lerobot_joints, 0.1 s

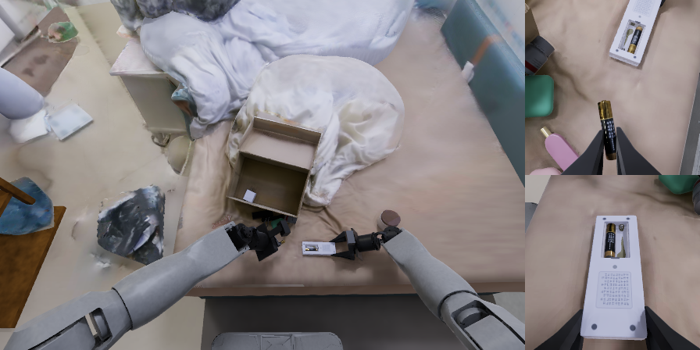R joints -14 -25 30 39 2 37 65, 448 -210 15, 0 85 -53, 100 1 1, 45. L joints 20 34 -65 -81 17 24 25, 440 7 90, 15 -58 -80, -95 -31 5, 10. Torso joints -351. Base. Camera 161 61 976, 54 -1 -84, 0 -100 0
{"right_j1.pos": -14.4, "right_j2.pos": -24.5, "right_j3.pos": 30.4, "right_j4.pos": 38.6, "right_j5.pos": 1.9, "right_j6.pos": 37.4, "right_j7.pos": 65.1, "right_grip.pos": 50, "left_j1.pos": 20.4, "left_j2.pos": 33.6, "left_j3.pos": -65.1, "left_j4.pos": -81.4, "left_j5.pos": 16.8, "left_j6.pos": 24.2, "left_j7.pos": 24.9, "left_grip.pos": 11, "t1.pos": -350.6, "forward.pos": 0.0, "left.pos": 0.0, "turn_left.pos": 0.0}

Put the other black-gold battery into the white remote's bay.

{"right_j1.pos": -14.4, "right_j2.pos": -24.5, "right_j3.pos": 30.4, "right_j4.pos": 38.6, "right_j5.pos": 1.9, "right_j6.pos": 37.4, "right_j7.pos": 65.1, "right_grip.pos": 36, "left_j1.pos": 25.5, "left_j2.pos": 31.2, "left_j3.pos": -69.8, "left_j4.pos": -78.3, "left_j5.pos": 12.4, "left_j6.pos": 21.6, "left_j7.pos": 31.1, "left_grip.pos": 0, "t1.pos": -350.6, "forward.pos": 0.0, "left.pos": 0.0, "turn_left.pos": 0.0}
